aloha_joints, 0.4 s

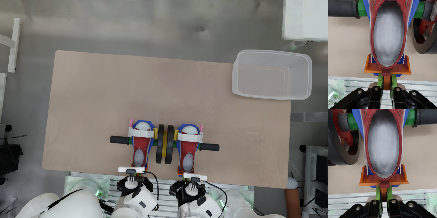R joints 61 -36 3 -155 -16 125 75, 207 -95 143, 27 -1 -96, -1 -100 1, 10. L joints -78 -37 13 -153 26 119 -78, 208 94 144, 24 -1 -97, 0 -100 1, 9. Camera 448 11 819, 5 0 -100, 8 -100 0
[-1.370, -0.638, 0.235, -2.665, 0.458, 2.084, -1.369, 0.11, 1.059, -0.627, 0.053, -2.709, -0.275, 2.179, 1.301, 0.11]

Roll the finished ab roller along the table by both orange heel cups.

[-1.351, -0.612, 0.263, -2.645, 0.474, 2.101, -1.337, 0.00, 1.046, -0.599, 0.019, -2.693, -0.298, 2.198, 1.276, 0.00]
